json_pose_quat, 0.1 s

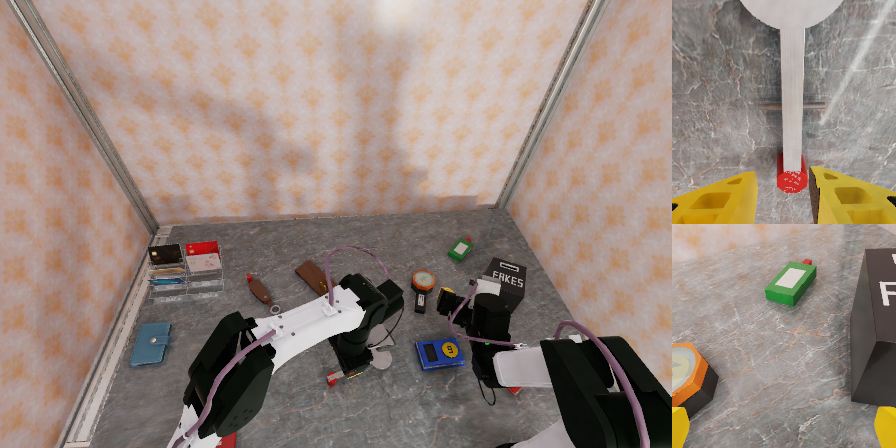R 375 -339 73, 88 -21 -43, -28 -95 -11, 93. L 241 -24 60, -5 12 -99, -93 -36 0, 26. Camera -49 8 800, 69 -3 -72, -6 -100 -1
{"right": {"position": [0.375, -0.339, 0.073], "rotation": [0.032, 0.831, -0.148, 0.535], "gripper": 0.093}, "left": {"position": [0.241, -0.024, 0.060], "rotation": [0.036, -0.822, 0.566, 0.053], "gripper": 0.026}}

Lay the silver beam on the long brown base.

{"left": {"position": [0.240, -0.022, 0.061], "rotation": [0.037, -0.822, 0.566, 0.053], "gripper": 0.025}}
